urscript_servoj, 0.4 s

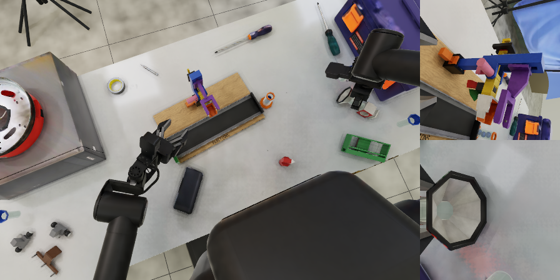R joints -63 -67 105 -79 -40 62 33, 244 -578 42, -33 -24 -91, 60 -80 0, 46. L joints 13 35 -22 -111 15 13 -22, 371 82 128, 56 -72 -41, -78 -62 1, 59. Camera 158 49 893, 18 -7 -98, -36 -93 0
servoj([-1.0994, -1.1672, 1.8307, -1.3734, -0.6946, 1.0891, 0.5732]) # right
rq_move(145) # right
servoj([0.2276, 0.6104, -0.3781, -1.9357, 0.2543, 0.2228, -0.3883]) # left
rq_move(114) # left

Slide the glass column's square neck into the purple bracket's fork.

servoj([-1.0659, -1.1477, 1.8256, -1.3279, -0.7078, 1.0516, 0.5568]) # right
rq_move(143) # right
rq_move(111) # left
